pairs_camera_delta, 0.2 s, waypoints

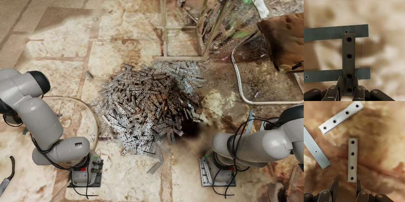R 756 289 1112, 1 44 90, 44 81 -40, 33. L -823 114 1255, 1 44 90, 19 -88 43, 20. Camera 1214, -1 -44 -90

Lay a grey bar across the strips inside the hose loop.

R: position x=-2 y=+5 z=-1 rotation rx=-0.1 ry=+0.0 rz=+1.1 grip=-1 | L: position x=-4 y=+2 z=+8 rotation rx=-0.2 ry=-1.5 rz=-3.1 grip=-20
